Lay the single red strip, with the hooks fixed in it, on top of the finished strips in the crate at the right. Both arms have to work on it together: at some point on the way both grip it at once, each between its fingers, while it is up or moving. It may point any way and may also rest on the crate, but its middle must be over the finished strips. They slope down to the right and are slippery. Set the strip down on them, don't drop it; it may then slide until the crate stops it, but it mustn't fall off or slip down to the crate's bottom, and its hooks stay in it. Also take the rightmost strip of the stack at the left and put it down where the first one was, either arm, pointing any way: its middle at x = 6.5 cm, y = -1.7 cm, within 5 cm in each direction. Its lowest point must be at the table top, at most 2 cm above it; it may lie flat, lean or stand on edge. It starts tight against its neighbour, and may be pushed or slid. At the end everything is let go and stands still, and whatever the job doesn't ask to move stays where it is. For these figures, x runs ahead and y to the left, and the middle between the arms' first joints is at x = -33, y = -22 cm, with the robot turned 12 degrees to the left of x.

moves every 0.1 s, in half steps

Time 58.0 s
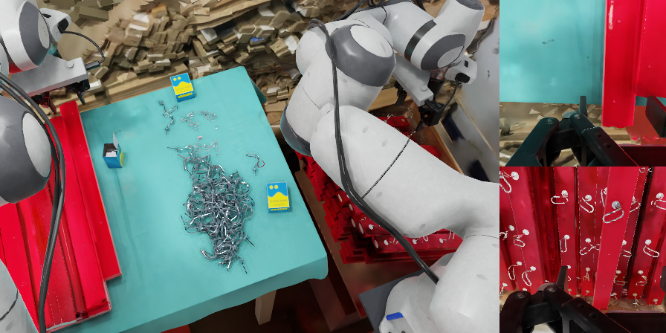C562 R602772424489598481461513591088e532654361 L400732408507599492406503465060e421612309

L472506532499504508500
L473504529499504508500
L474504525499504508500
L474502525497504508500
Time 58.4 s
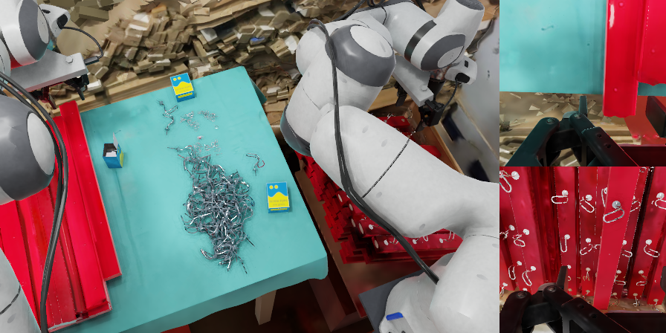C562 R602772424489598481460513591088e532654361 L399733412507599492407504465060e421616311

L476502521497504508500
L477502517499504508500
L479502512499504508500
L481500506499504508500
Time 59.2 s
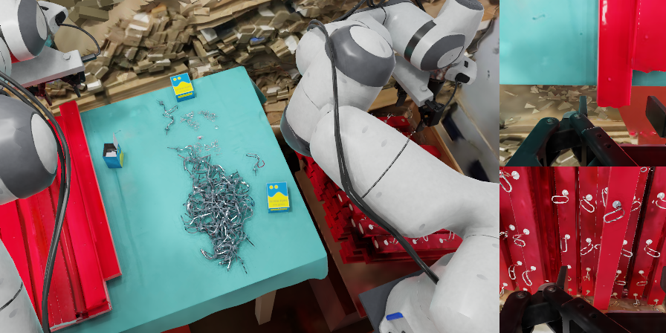C562 R602772424489598481460513591088e532654361 L396733414504600492406501466060e420618313

L497500501
hold
hold
hold
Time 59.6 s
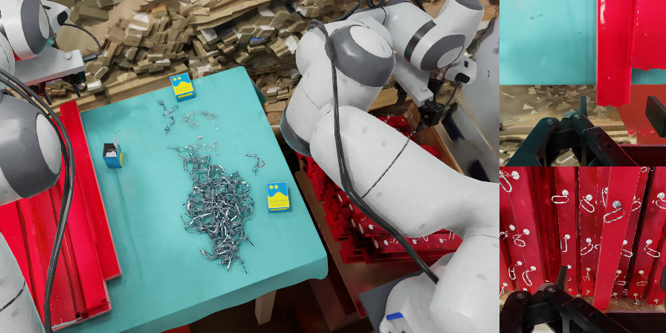C562 R602772424489598481460513591088e532654361 L396733414503600491406500467060e421619313

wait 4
L497518501
L496538501501496498500
L493550502
L494556504
L495550509
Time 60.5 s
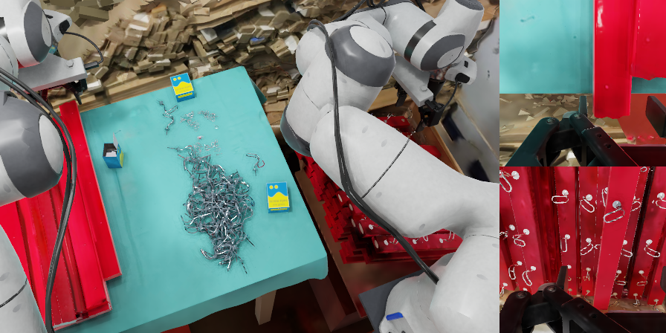C562 R602772424489598481460513591088e532654361 L395739412503599489406499466060e420622315

L498542512506498500500
L497530514506498500500
L498522512506498500500
L498514512
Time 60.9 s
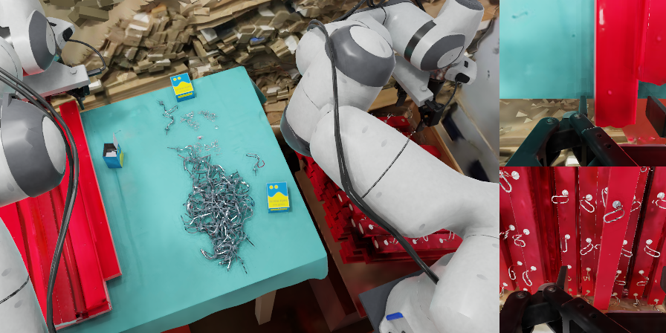C562 R602772424489598481461513591088e532654361 L395744413503599489406499466060e420624316

L498508512
L498504512
L499504510
L499504510504498499460
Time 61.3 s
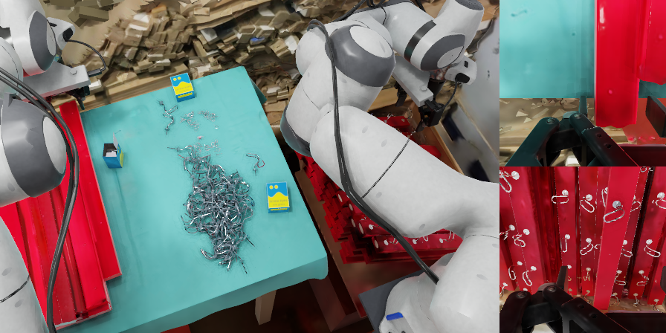C562 R602772424489598481461513591088e532654361 L395744413503599490406499466059e420625316

L499504510504498499460
L499504508504498499460
L501502504503498499460
L501502503501498498463
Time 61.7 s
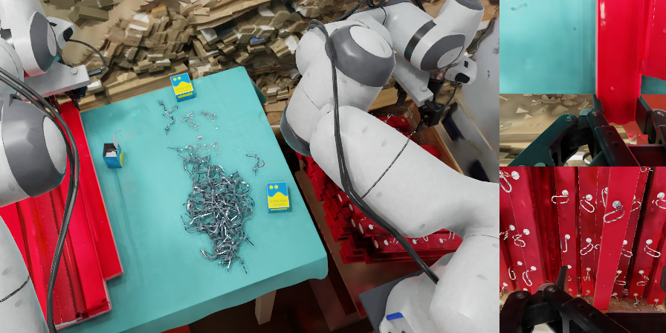C562 R602772424489598481461513591088e532654361 L395745414502600491406499466035e420625316

L500502500501498498465
L502502501501500498465
L502502501501500498465
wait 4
L514488503
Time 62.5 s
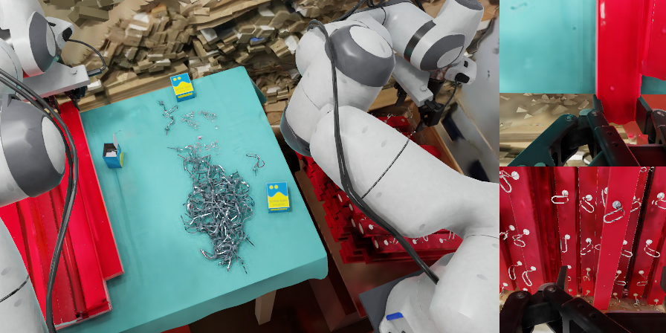C562 R602772424489598481461513591088e532654361 L395745414503600491406500465035e420625316

L527476507
L554468502
L580462496
L599462484
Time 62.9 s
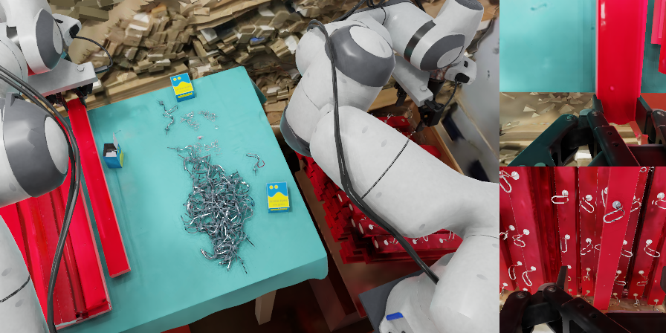C562 R602772424489598481461513591088e532654361 L401744416504600492406501466035e421624316

L609466468
L581470463
L578472453
L577472449
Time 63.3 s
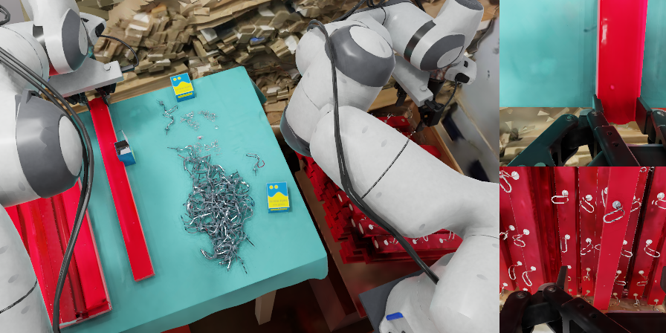C562 R602772424489598481461513591088e532654361 L413743415504600492406501466035e426621315

L561474453
L567478454
L572480453
L564492457
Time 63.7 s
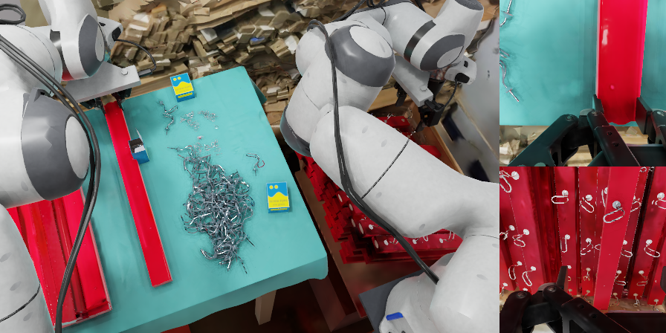C562 R602772424489598481461513591088e532654361 L422743412504600492406501466035e429618314

L556500462
L538504469
L526504475
L518502479
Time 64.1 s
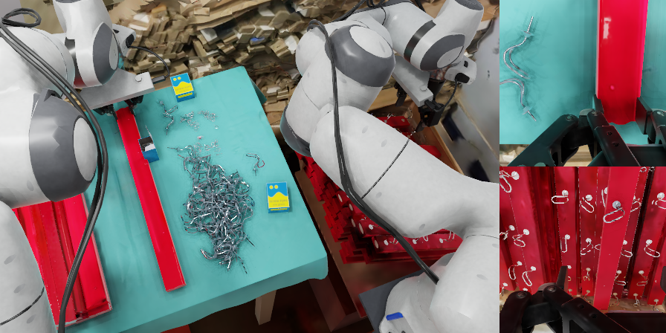C562 R602772424489598481461513591088e532654361 L428746410504600492406501466035e431617314

L514502484
L512500485
L512500485
L512500485
L512500485
L512500485499498502531
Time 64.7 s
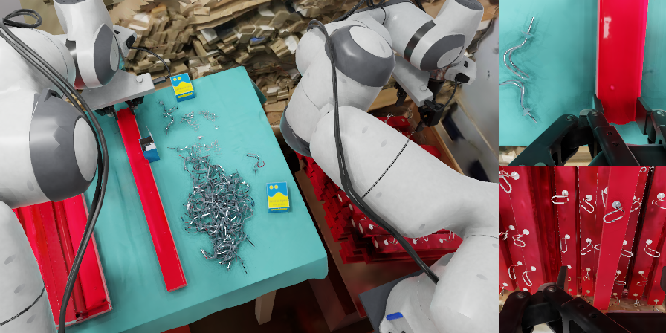C562 R602772424489598481461513591088e532654361 L428746410504600492406501466035e431617314

L512500485499498502531
L510500484499500502531
L505496487499500502523
L497490490499500502514
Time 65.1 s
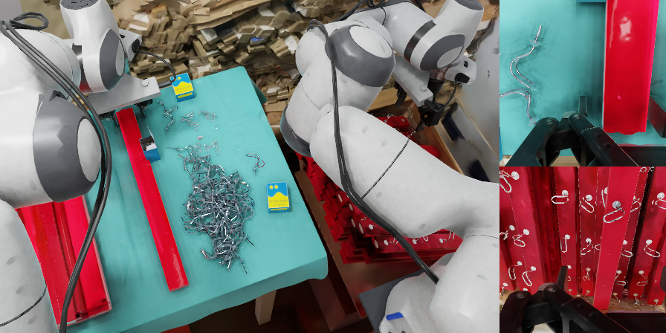C562 R602772424489598481461513591088e532654361 L430748409504600492406501465063e432617314

L492486493
L491486497
L494488498
L499494497
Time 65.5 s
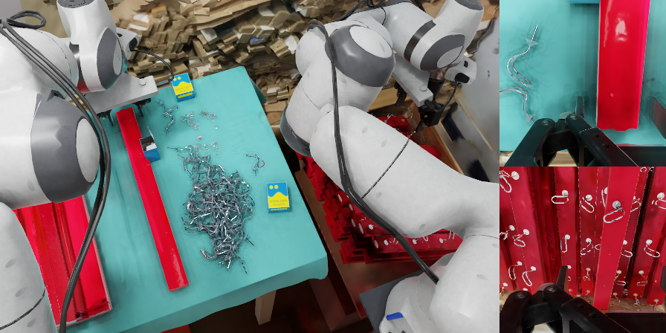C562 R602772424489598481461513591088e532654361 L429746408503600492406500465066e432616313

hold
hold
hold
hold
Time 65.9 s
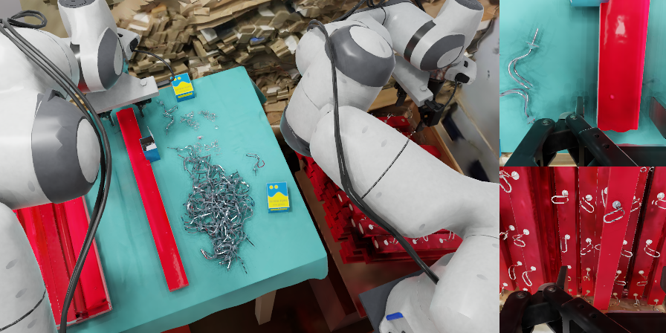C562 R602772424489598481461513591088e532654361 L429746408503600492406500465066e433615313

L499478502
L499454502
L499412502498500499511
L500378500498500499511
L500358500498500499515
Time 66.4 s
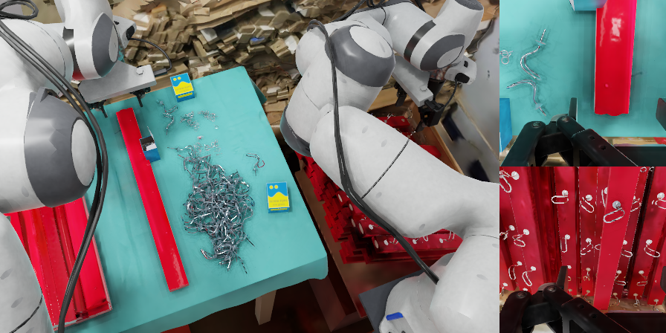C562 R602772424489598481461513591088e532654361 L429734408502600492406499465077e433610310

L501352498500500500507
L503374499501500498509
L503400497
L503444497
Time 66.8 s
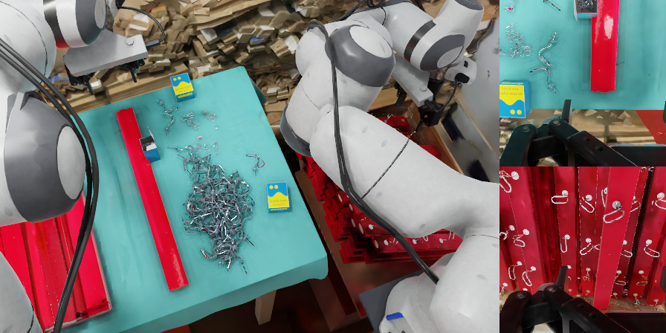C562 R602772424489598481461513591088e532654361 L429715408502600493406499465087e434602303

L503476499
hold
L502506501
L502506501
L501504503
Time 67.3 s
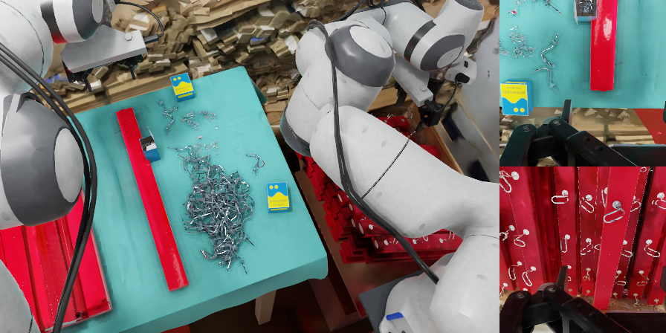C562 R602772424489598481461513591088e532654361 L429713408502600492406500465087e434601302

L501504503
L501504504
L501504504
L501504504
L500502506
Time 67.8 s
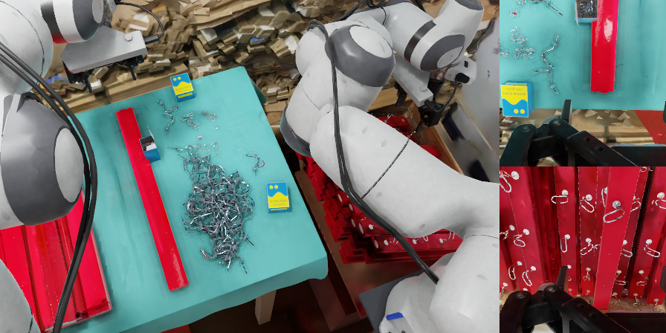C562 R602772424489598481461513591088e532654361 L429713407503600492406500465087e434601302

L500500506
L500500506
L500498506
L500498506
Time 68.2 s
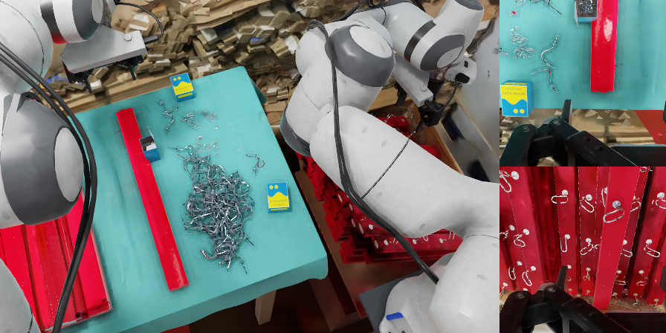C562 R602772424489598481461513591088e532654361 L429713408503600492406500465087e434601302

L501500504
hold
hold
hold
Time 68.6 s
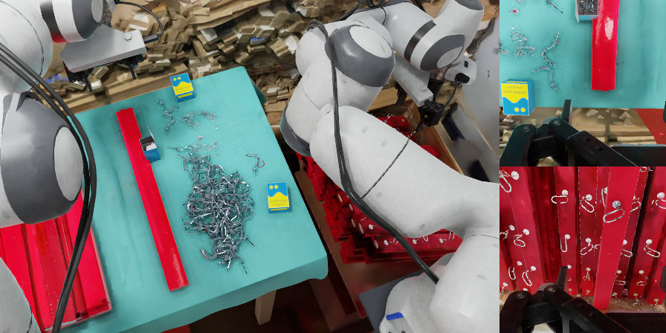C562 R602772424489598481461513591088e532654361 L429713408503600492406500465087e434602302

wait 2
L512508483500500500495
L522516467502500501495
L536528445505500504487
L545534427509500505491
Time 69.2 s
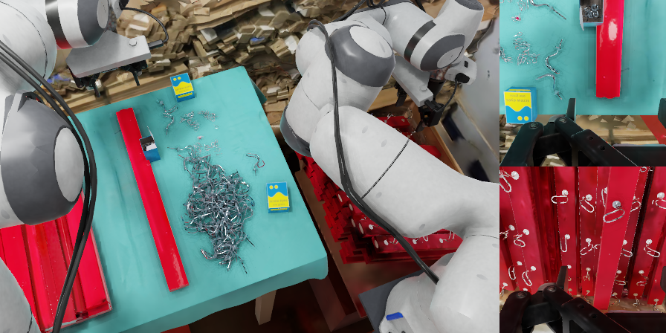C562 R602772424489598481461513591088e532654361 L432717406504600492406501467076e434601302

L545528420509498505493
L542522415511496506491
L537514418511496506490
L529510423511496506493
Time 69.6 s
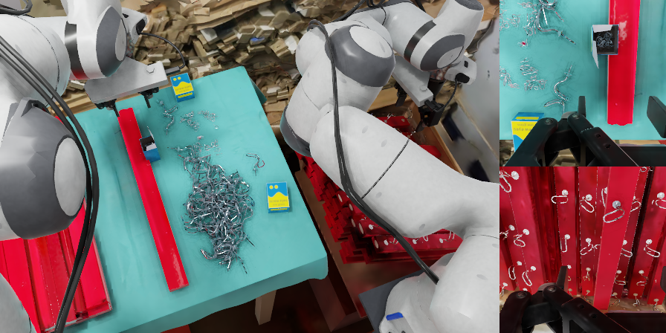C562 R602772424489598481461513591088e532654361 L439722398503600494405501467063e436597298

L524508430508496507500
L516502442508496507500
L513500451508496507495
L511498457508496507495
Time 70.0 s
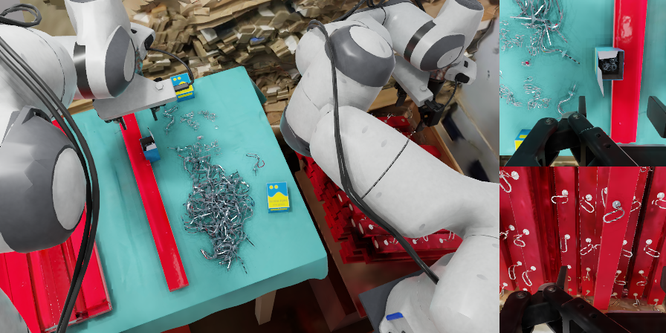C562 R602772424489598481461513591088e532654361 L443724392503600496406501467060e438594295

L508498460508496507495
L507498462508496507500
L506498464506498506500
L506498464506498506500
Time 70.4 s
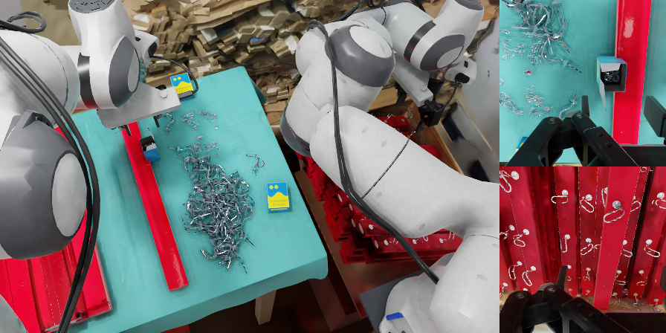C562 R602772424489598481461513591088e532654361 L444726389503600497406501467057e438593293

L505498468506498506500
L503496473506498506500
L502492477506498506500
L498490480506498506500
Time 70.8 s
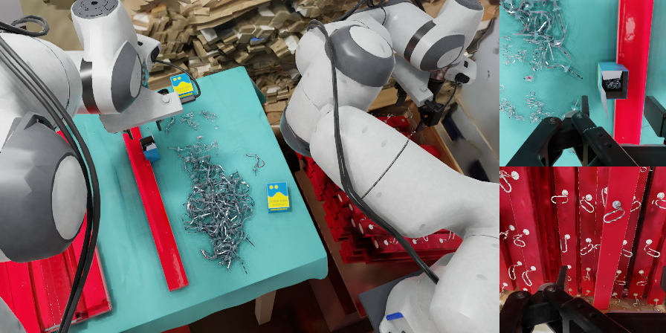C562 R602772424489598481461513591088e532654361 L445726388503600497406502467057e439593293

L498490482506496506500
L498490482506496506500
L498492482506498506500
L497492480504498506500
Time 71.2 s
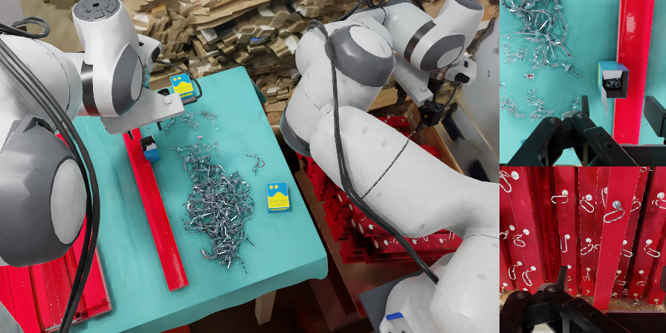C562 R602772424489598481461513591088e532654361 L445725387501600499406501466057e439592291

L496496482
L494498487
L493502495
L496504501
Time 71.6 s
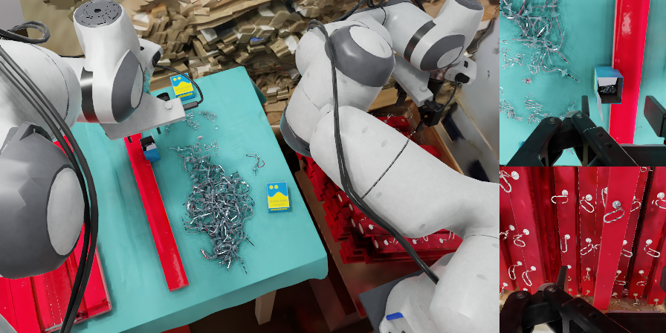C562 R602772424489598481461513591088e532654361 L445725385500600500406500466057e439590289

L496504505
L500504506
L501504504
L502504505
L502504505
L500504506
L500504506
L500504506
L500522506
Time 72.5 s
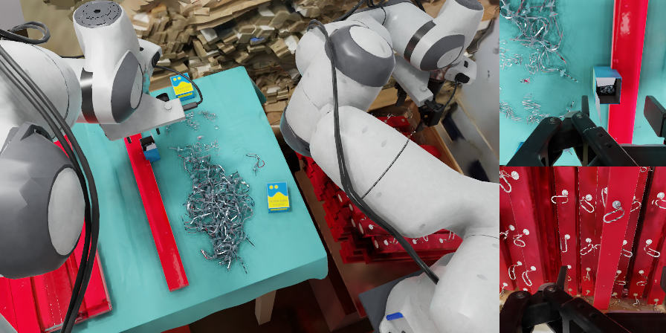C562 R602772424489598481461513591088e532654361 L445725385500600500406500466057e439591290

L502542507
L502558507
L502566505
L502562505
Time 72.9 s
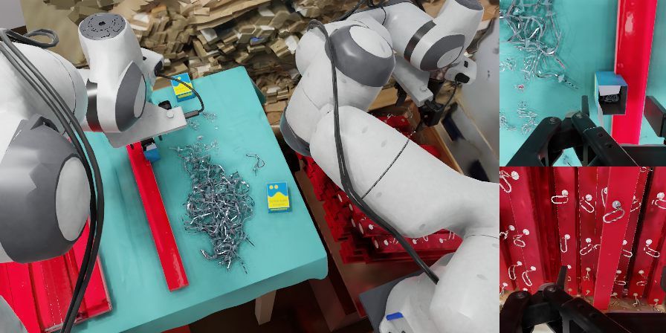C562 R602772424489598481461513591088e532654361 L445732385500600500406500466057e439593293

L502552507
L501538509
L501528509
L501520509
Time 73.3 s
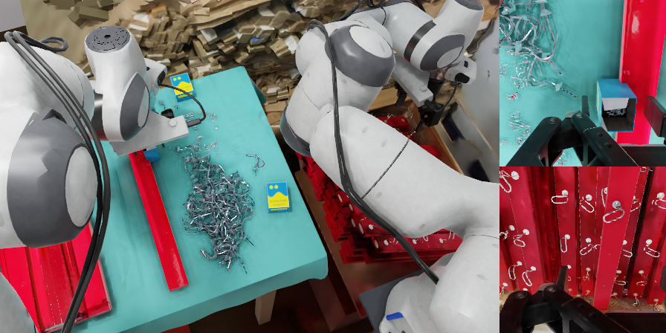C562 R602772424489598481461513591088e532654361 L445739385500600500406500466057e439596297

L500518506
L500512506
L500506506
L500502506
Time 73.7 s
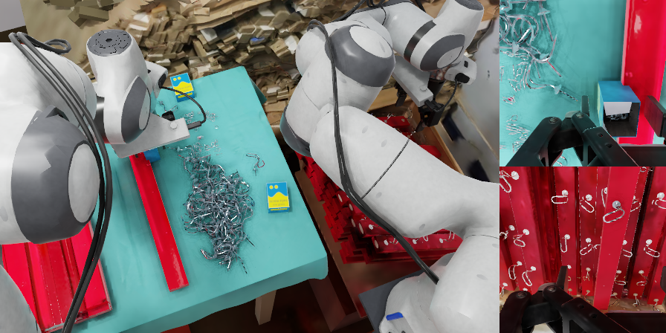C562 R602772424489598481461513591088e532654361 L445741385500600500406500466057e439597298

L500500506
L500500506500500500460
L501500504500500500460
L501500504500500500460
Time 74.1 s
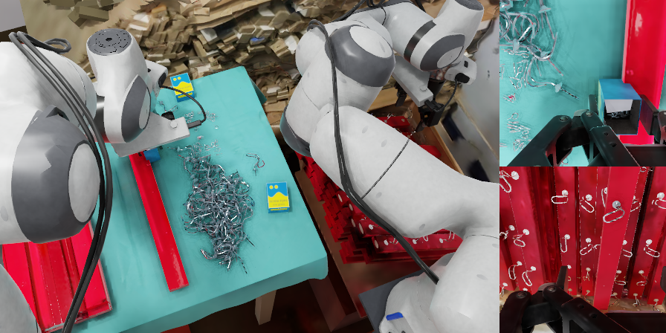C562 R602772424489598481461513591088e532654361 L445740385500600500406500466039e439597298

L499500502500500500460
L500500500500500500466
L500500500500500500475
L500500500500500500475
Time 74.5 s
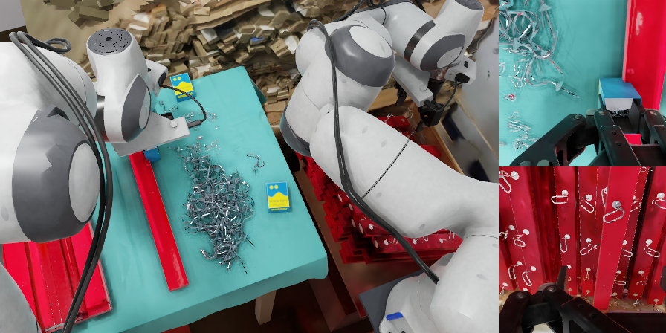C562 R602772424489598481461513591088e532654361 L445740386500600500406500466025e439597298

L500500500500500500475
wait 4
L500484500
L502468501
L503452499
L504436495
L504444489
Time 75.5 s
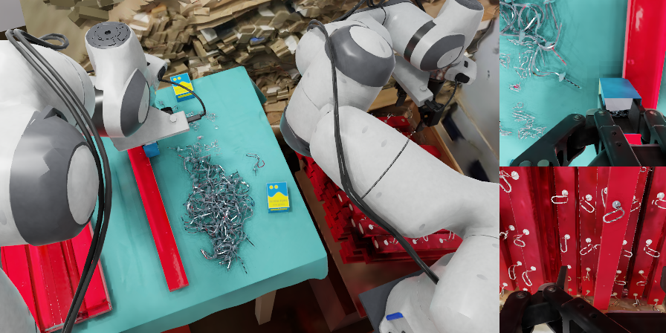C562 R602772424489598481461513591088e532654361 L445737388500600501406500466025e439597297

L503456486
L503470484
L504482482
L504486482
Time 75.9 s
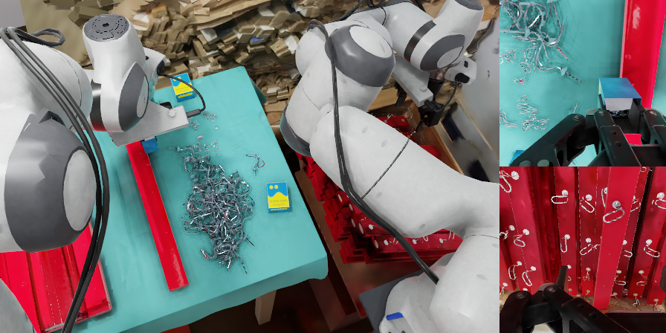C562 R602772424489598481461513591088e532654361 L445734388500600501406500466025e440595296

L504486482
L503486484
L505488487
L504492489
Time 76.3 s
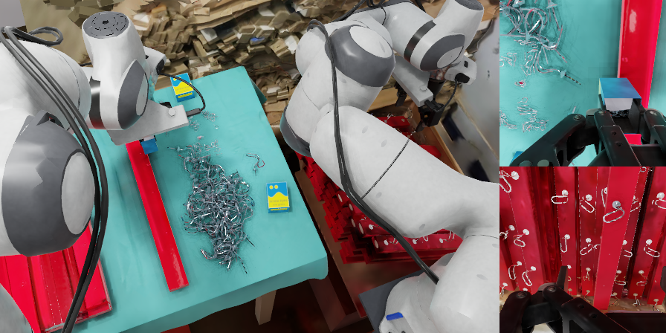C562 R602772424489598481461513591088e532654361 L445732387499600500406499466025e440594295

L503496491
L502500494
hold
hold
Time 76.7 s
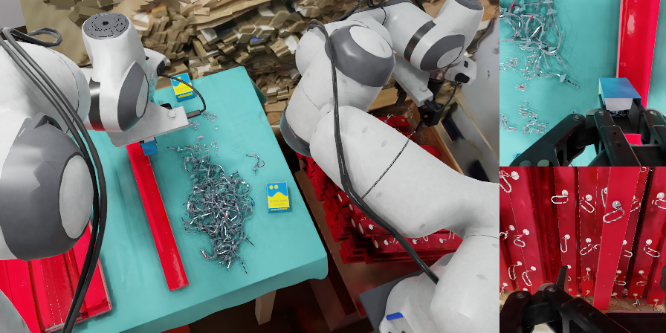C562 R602772424489598481461513591088e532654361 L445732385499600500406499466025e440593294

hold
hold
hold
hold
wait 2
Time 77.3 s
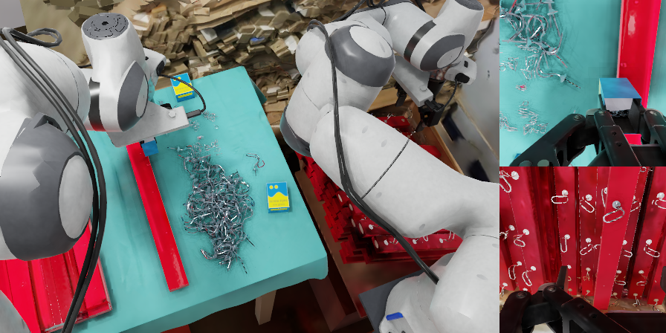C562 R602772424489598481461513591088e532654361 L446732385500600500406500466025e439593294

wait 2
L485502499500508500490
L468500495500516500490
L446500492500526500490
L429500486500532500490
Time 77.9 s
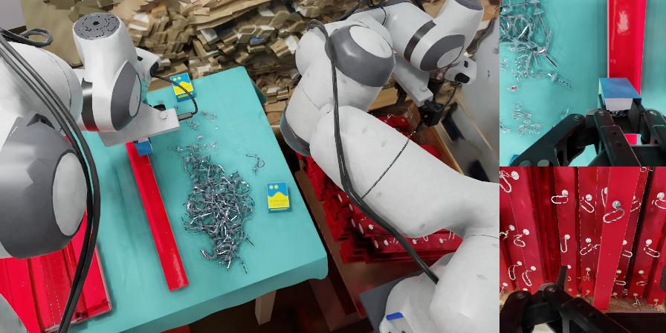C562 R602772424489598481461513591088e532654361 L441732385500600500404500472025e438593293

L420498480500538500490
L419496478500540500490
L431502478502538501490
L443510480502534501490
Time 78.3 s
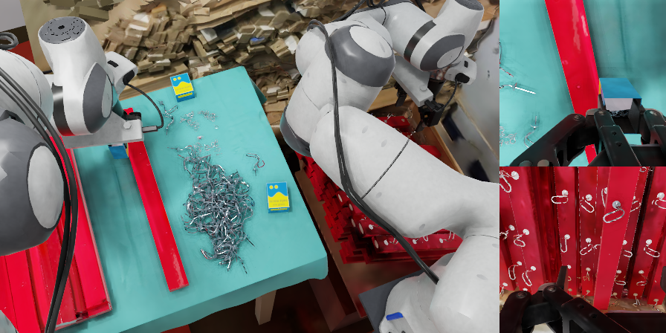C562 R602772424489598481461513591088e532654361 L429733383500600499401500489025e433593293

L465524486502524501490
L482536490502516501490
L493540495502510501490
L500542500501508503490
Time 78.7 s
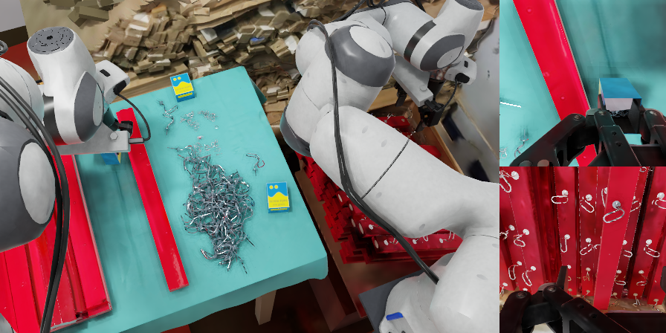C562 R602772424489598481461513591088e532654361 L425736381501600500400501495025e432593293

L499540502499506502490
L499536504499506502490
L498526506501506503490
L497518508501506503490
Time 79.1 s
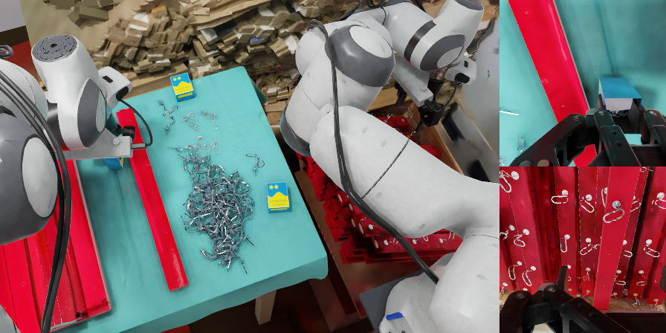C562 R602772424489598481461513591088e532654361 L426739381501600499400501495025e431595295

L495512507501506503490
L495510507501506503490
L495510507501506503530
L495510507501506503529
